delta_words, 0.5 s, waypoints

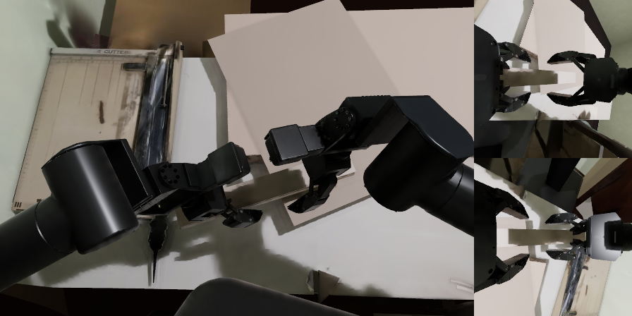R 83 719 218, -40 91 -13, -31 0 95, 64. L 26 724 202, 62 76 20, 30 0 -95, 45. Camera 838, 0 94 35, 100 0 0

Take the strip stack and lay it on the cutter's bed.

R right 8 up 16 away 3 tipaway 0 open 2 L right 2 up 1 near 1 tipaway 0 close 15
